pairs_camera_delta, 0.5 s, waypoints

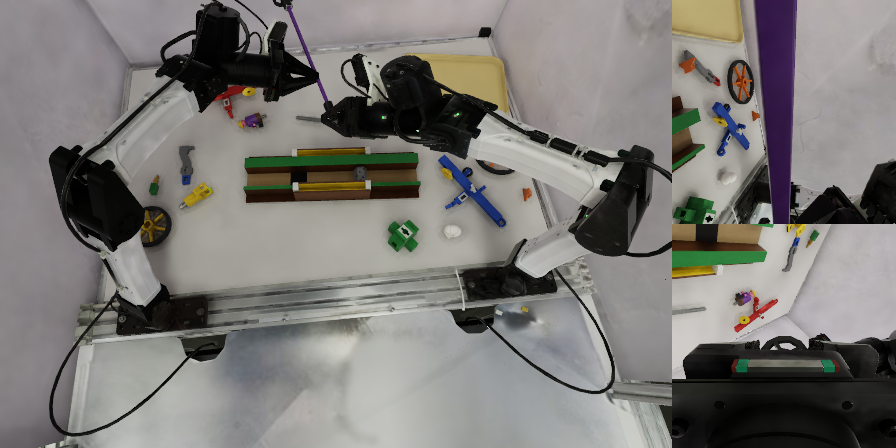R -1 -199 711, -78 -16 60, -62 12 -77, 45. L -45 -286 721, 94 -4 34, 32 -24 -92, 6. Camera 885, -2 -36 -93

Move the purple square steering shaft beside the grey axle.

R: position x=-3 y=-5 z=-1 rotation rx=+0.2 ry=-0.8 rz=+0.8 grip=-45 | L: position x=-1 y=-1 z=-2 rotation rx=+0.0 ry=+0.3 rz=+0.0 grip=-6
